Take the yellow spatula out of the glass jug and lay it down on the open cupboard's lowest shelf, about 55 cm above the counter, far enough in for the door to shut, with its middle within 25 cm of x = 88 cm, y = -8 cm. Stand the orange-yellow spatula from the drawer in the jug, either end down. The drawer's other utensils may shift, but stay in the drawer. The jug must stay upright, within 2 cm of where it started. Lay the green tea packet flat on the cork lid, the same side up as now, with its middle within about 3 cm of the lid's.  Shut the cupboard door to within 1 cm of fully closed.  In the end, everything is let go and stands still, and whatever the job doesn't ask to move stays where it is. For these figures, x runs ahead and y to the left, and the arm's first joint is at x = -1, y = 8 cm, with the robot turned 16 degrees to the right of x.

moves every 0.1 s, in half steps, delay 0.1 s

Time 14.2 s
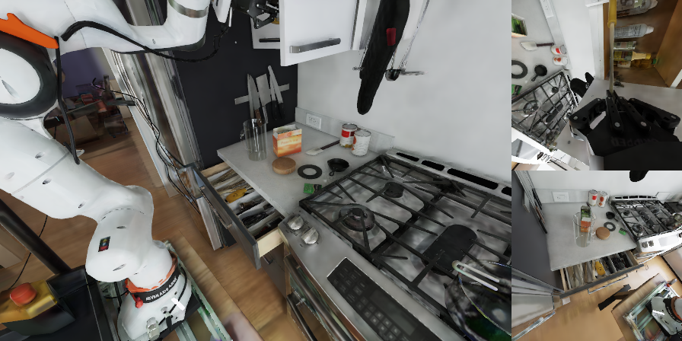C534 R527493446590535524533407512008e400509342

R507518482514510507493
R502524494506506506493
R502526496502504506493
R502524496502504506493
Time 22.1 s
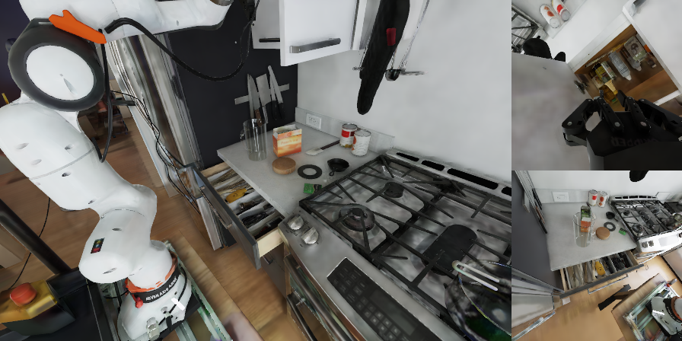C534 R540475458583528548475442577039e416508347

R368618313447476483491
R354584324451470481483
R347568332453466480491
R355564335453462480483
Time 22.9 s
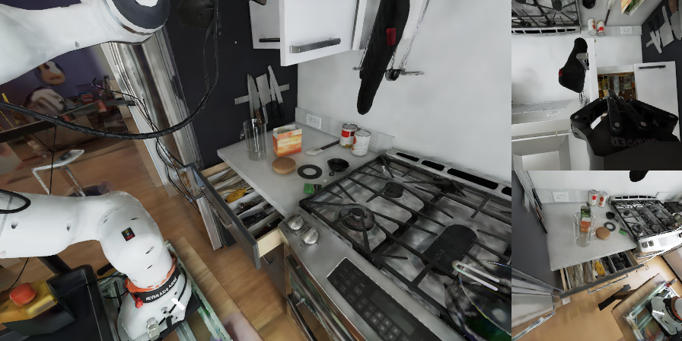C534 R508486407574532559439494579001e384521301

R582560381486442501500
R594552455490452505500
R591534519492462504500
R566518577492476504500
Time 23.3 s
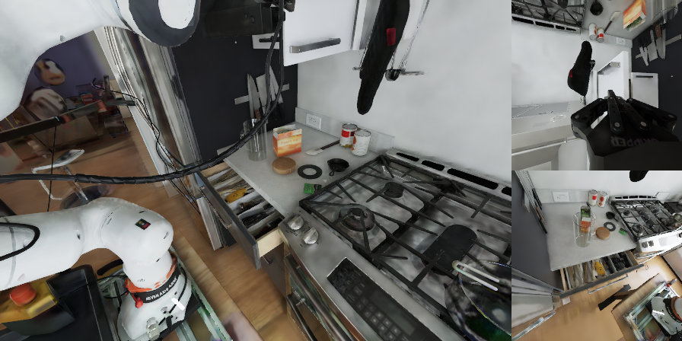C534 R521492388561534572424499565000e397528282

R552510609490486503500
R518506609490494503500
R493506598492500500500
R470506582
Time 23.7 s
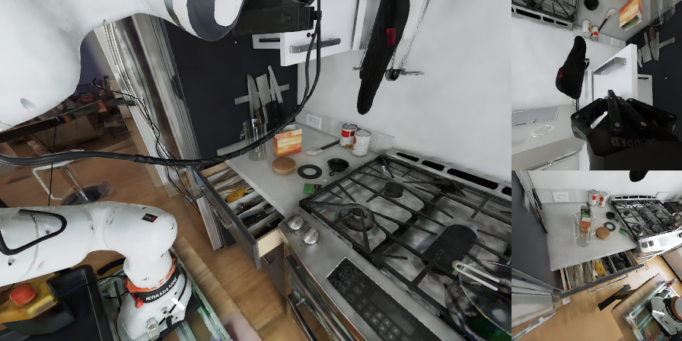C534 R530493401552535578417500556000e411523286

R452506571
R448508569500506504500
R446512571500508506500
R448520585498510506500
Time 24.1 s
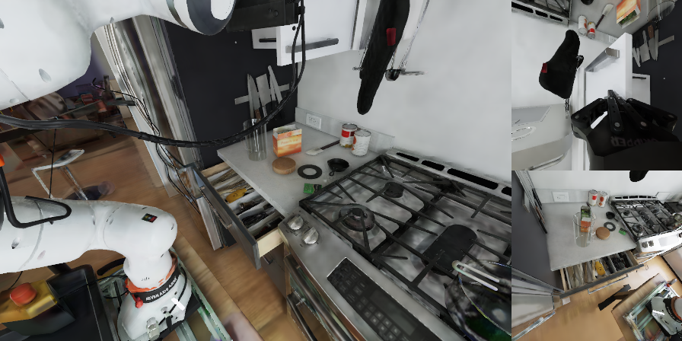C534 R526491411552535578417501555000e412519291

R455526593498512504500
R463528604498514504500
R470530612496516504500
R482530617496516504500
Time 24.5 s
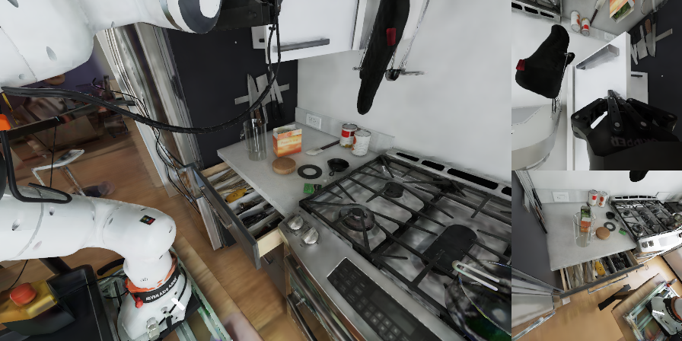C534 R517490428554535577418500558000e409515300

R492526621496516504500
R508520622496516502500
R521516623496518502500
R535512622498518502500
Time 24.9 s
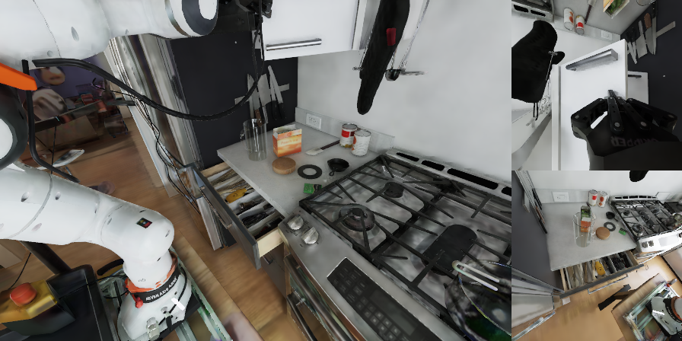C534 R513492444556536575420500560000e408510311

R543510624498518502500
R557510621498516502500
R564508619498516502500
R574508610500516502500
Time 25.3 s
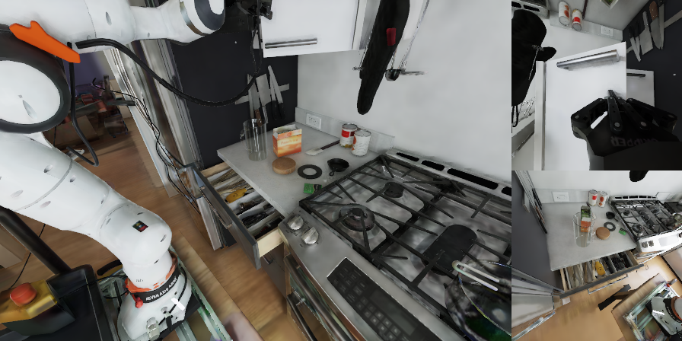C534 R515493465561536571424500565000e413507329

R578506604500516504500
R581506592500514504500
R582506582498514504500
R582506570496514504500
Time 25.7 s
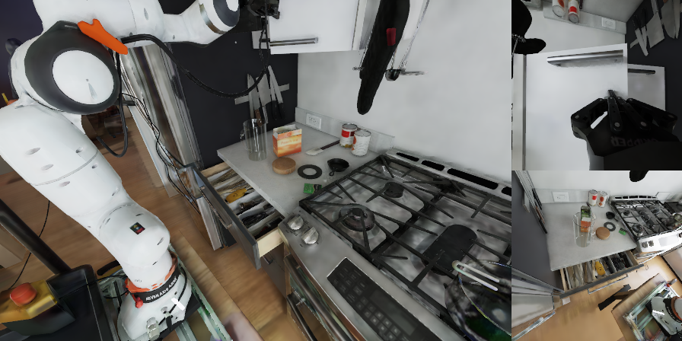C534 R522493479564535569427500568000e420508343

R579506560496514504500
R575506550496512506500
R572506542498512506500
R568506534498512506500
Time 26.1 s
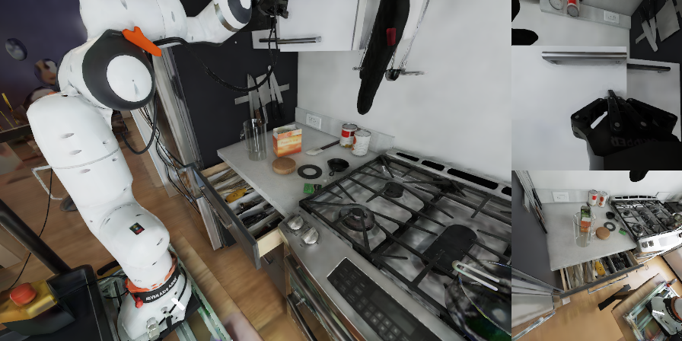C534 R532493490566535566429501571000e430512356

R564506529498512506500
R557506521498510506500
R551506515498510506500
R540508504496508506500
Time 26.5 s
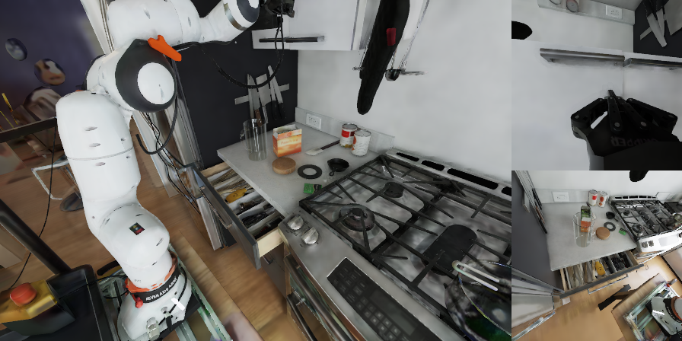C534 R539493496568535565431500572000e435516364

R530508496496508506500
R524510491496508506500
R519510487496506506500
R517512485496506506500
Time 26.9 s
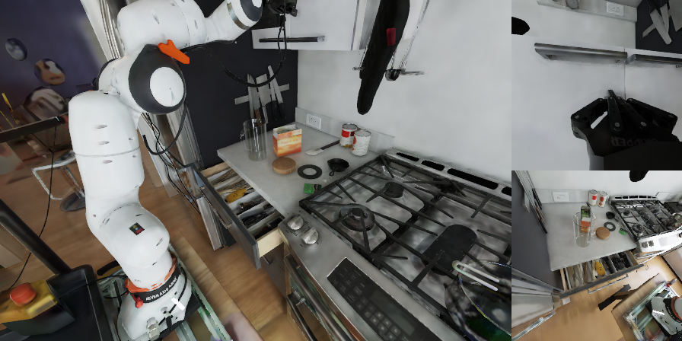C534 R541492498568535564431500573000e438518367

R515514485496506506500
R513512487498506504500
R510508491
R504506498
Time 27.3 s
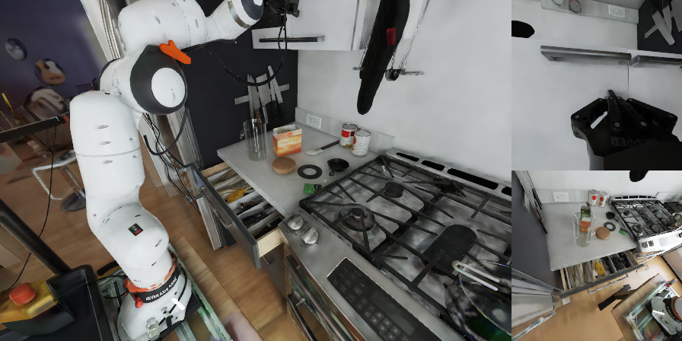C534 R543493496569537562433500574000e438518367

hold
hold
hold
hold
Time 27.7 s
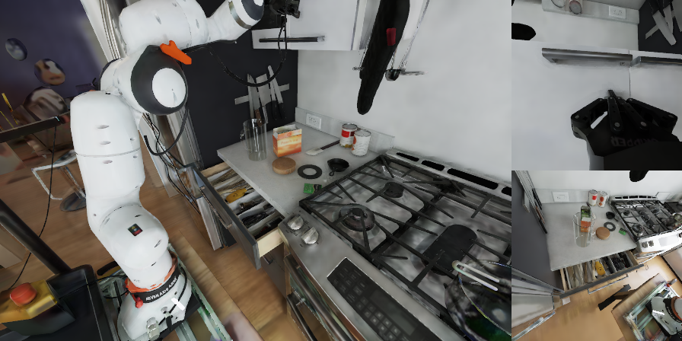C534 R543494496569537562434499575000e438518367

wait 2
R475514485
R452528470
R425562442498502506500
R401592415499504510500
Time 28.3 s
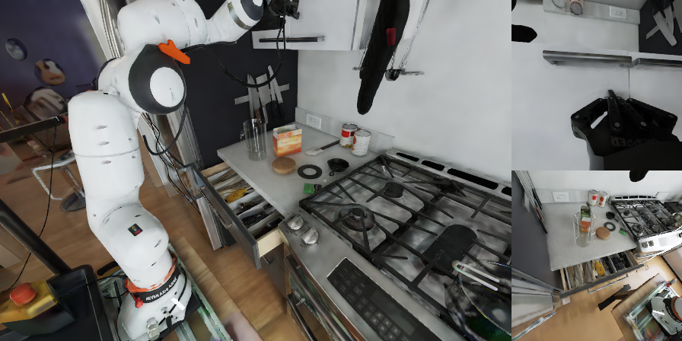C534 R543495496570537561434500576000e438518366

R416626392495512522514
R437654377494520532510
R467672374492526542516
R489680372490530547507
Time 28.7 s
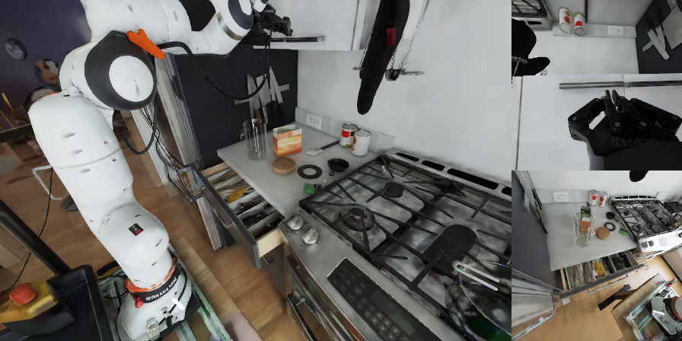C534 R534510486570545555440495580013e429511355

R501680376489532549514
R504676382491532549508
R504674386491532551514
R502670390493532550508
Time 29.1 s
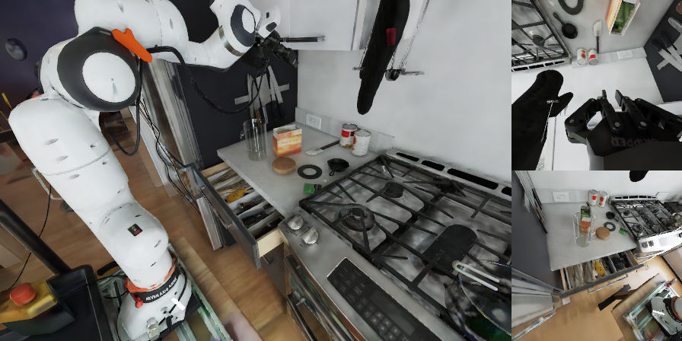C534 R536535471566564540457489589028e425510350

R502668390493534550514
R502666394493534550508
R503666398493534550515
R505666402495534550508
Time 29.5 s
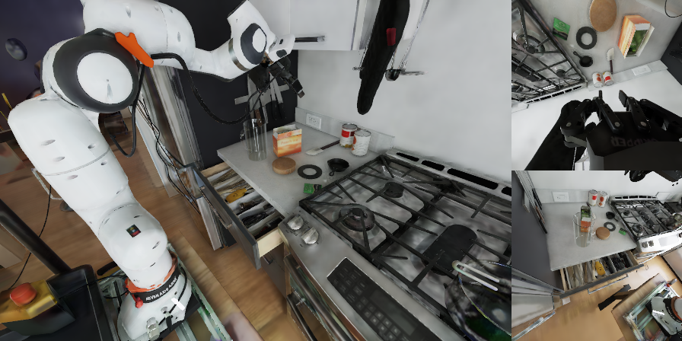C534 R539559456554580525477486596044e427510349

R509668405495534550514
R511668407495534550508
R511666409493534548515
R511666413493534548508
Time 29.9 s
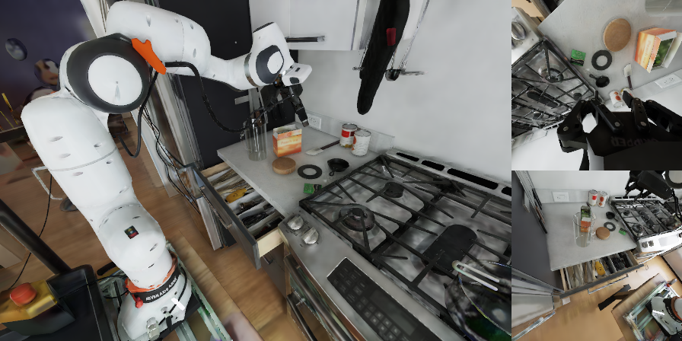C534 R542583442537592512497488599061e431511352

R512664415495534548514
R512664419495536548507
R512660431496532542511
R513656443496526536500
